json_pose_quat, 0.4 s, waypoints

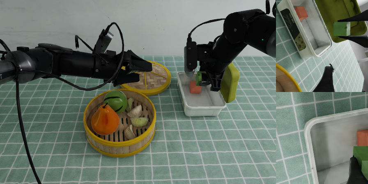R 479 -179 142, 39 6 -92, 92 -10 38, 32. L 435 10 198, 24 -91 -34, -43 -41 81, 66. Camera 14 27 513, 74 -2 -68, -2 -100 1
{"right": {"position": [0.479, -0.179, 0.142], "rotation": [0.111, 0.721, 0.662, 0.168], "gripper": 0.032}, "left": {"position": [0.435, 0.010, 0.198], "rotation": [0.530, 0.809, -0.117, 0.225], "gripper": 0.066}}

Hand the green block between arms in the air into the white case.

{"right": {"position": [0.502, -0.191, 0.104], "rotation": [0.151, 0.711, 0.679, 0.101], "gripper": 0.026}, "left": {"position": [0.421, 0.067, 0.199], "rotation": [0.437, 0.854, -0.094, 0.267], "gripper": 0.070}}
